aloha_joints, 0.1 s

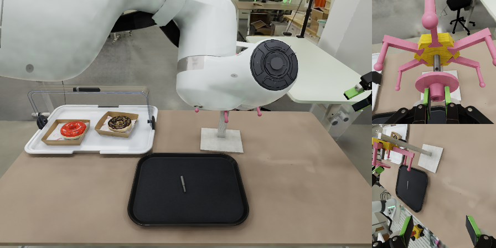R joints 2 -13 -28 -123 37 95 -46, 461 -465 256, 10 68 -72, 27 -72 -64, 88. L joints -47 8 -9 -105 61 132 -87, 479 -130 248, 77 -7 -64, -9 -100 0, 26. Camera -56 14 581, 79 -2 -62, -1 -100 2
[-0.827, 0.142, -0.165, -1.834, 1.069, 2.303, -1.510, 0.30, 0.030, -0.227, -0.491, -2.145, 0.651, 1.663, -0.807, 1.00]

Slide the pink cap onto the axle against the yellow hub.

[-0.824, 0.154, -0.162, -1.814, 1.064, 2.306, -1.498, 0.00, 0.030, -0.227, -0.491, -2.145, 0.651, 1.663, -0.807, 1.00]
